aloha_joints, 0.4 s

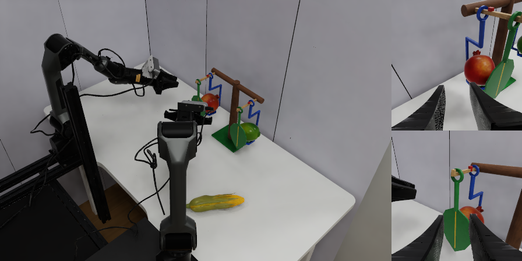R joints 50 111 -48 19 -59 -12, 369 40 227, 83 56 -1, 56 -83 0, 30. L joints 2 95 -40 51 -44 -30, 423 205 215, 81 -50 -29, -53 -85 -1, 30. Camera -341 -748 1080, 50 54 -68, 74 -68 0
[0.032, 1.651, -0.700, 0.885, -0.761, -0.529, 0.30, 0.865, 1.938, -0.845, 0.324, -1.038, -0.205, 0.30]

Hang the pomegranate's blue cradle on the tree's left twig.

[0.032, 1.651, -0.700, 0.885, -0.761, -0.529, 0.30, 0.883, 1.894, -0.778, 0.340, -1.068, -0.201, 0.30]
